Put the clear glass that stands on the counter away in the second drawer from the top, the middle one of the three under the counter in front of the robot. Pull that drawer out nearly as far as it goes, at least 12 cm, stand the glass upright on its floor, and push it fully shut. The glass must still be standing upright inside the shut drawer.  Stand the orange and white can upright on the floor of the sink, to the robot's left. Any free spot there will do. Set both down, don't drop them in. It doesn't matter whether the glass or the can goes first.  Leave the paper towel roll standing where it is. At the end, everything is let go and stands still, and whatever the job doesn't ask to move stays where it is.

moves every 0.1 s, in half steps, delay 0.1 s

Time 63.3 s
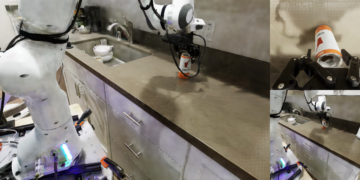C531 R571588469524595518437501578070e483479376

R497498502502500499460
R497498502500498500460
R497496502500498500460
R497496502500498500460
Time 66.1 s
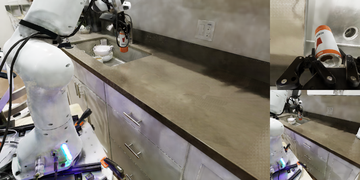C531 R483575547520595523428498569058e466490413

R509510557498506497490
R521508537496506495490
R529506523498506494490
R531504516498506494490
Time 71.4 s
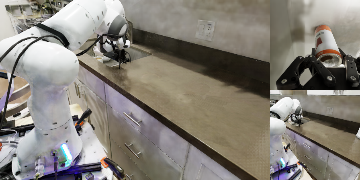C531 R483635557522595521430500571058e467528433

R499504496
R499504496
R499504496
R499504496
R499504496
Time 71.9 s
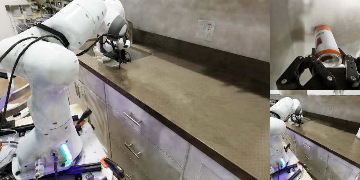C531 R484635557522595521430500571058e467528433

R499504496
R499504496
R499504496500500500531
R499502496500500500531
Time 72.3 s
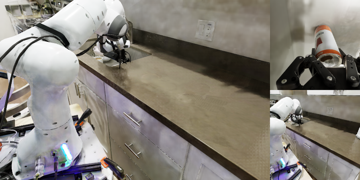C531 R484635557522595521429500571058e467528433

R499502496500500500531
R498498497500500500522
R498472497500500500513
R498450497
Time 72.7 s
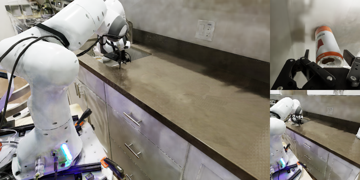C531 R484637556522595521429500571086e467528433

R498408497
R495374494
R494348487
R496334475493500501500
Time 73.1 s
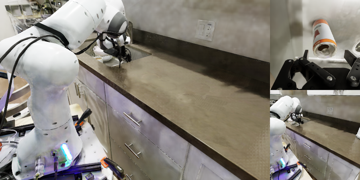C531 R484626560522594525429498570088e467524432

R494342469491500502500
R494356467491500502500
R493390465491500502500
R494420467491500502500
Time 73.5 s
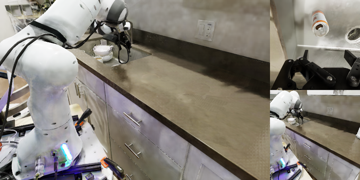C531 R484604560522594525429498570088e467513428

R492454468491502502500
R492478471491502502500
R492488473491500502500
R493492475491500502500
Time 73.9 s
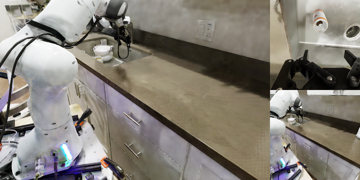C531 R484597559523594525429499570088e466509426

R494490477491502502500
R495488478492502503500
R496486482
R497488487
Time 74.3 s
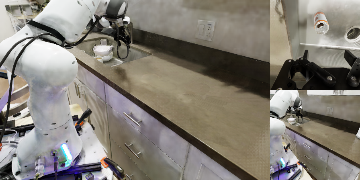C531 R484597558522595522429500571088e466508426

R498492491
R499498496
hold
hold
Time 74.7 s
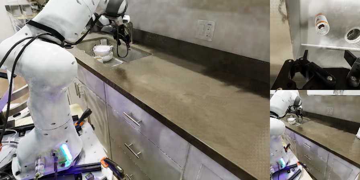C531 R483595556521595521429500571088e466507425

hold
hold
hold
hold
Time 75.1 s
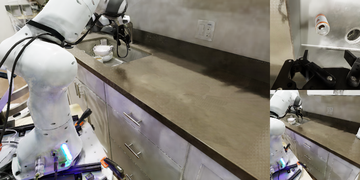C531 R483596556521595521429500571088e466507425

hold
hold
hold
hold
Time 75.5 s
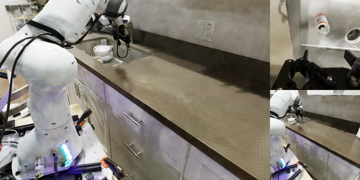C531 R483596556521595521429500571088e466507425

hold
hold
hold
hold
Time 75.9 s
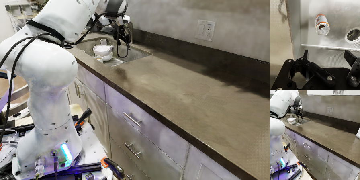C531 R483596556521595521429500571088e466507425

done
